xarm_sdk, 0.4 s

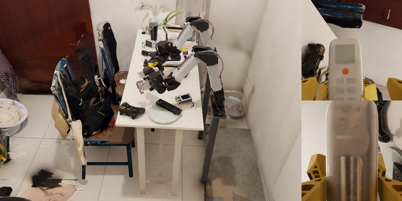R 419 109 169, 40 90 -14, -28 -2 -96, 54. L 444 164 172, 51 -85 -14, 27 0 96, 82. Camera 316 1607 1203, 6 -76 -65, -100 -7 -1
right.set_servo_cartesian([418.9, 109.1, 168.6, -98.1, 14.5, -26.1])
right.set_gripper_position(485)
left.set_servo_cartesian([444.3, 163.8, 171.9, 98.4, 13.0, 32.8])
left.set_gripper_position(740)

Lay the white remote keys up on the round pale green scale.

right.set_servo_cartesian([418.7, 109.1, 168.5, -98.1, 14.6, -26.1])
right.set_gripper_position(273)
left.set_servo_cartesian([456.2, 137.2, 157.1, 98.9, 14.4, 33.0])
left.set_gripper_position(742)
